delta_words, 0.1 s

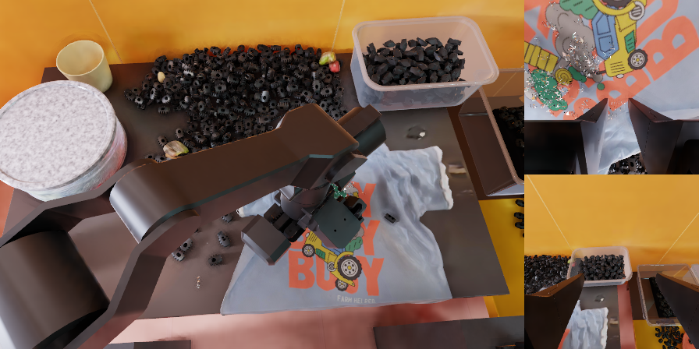R 350 269 312, -4 62 78, 100 2 4, 86. L 53 544 174, 0 100 0, -68 0 -73, 23. Camera 564, 0 91 42, 100 0 0

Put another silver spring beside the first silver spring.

R right 0 L down 6 tipaway 0 open 1
